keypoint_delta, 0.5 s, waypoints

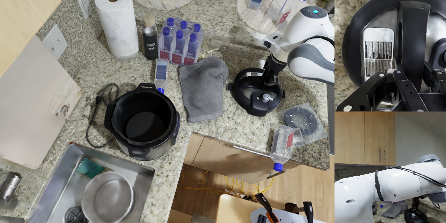R 426 767 538, 0 100 0, -12 0 -99, 30. Camera 1014, 1 89 45, 100 -1 0

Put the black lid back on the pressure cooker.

R500498499496500470504500530
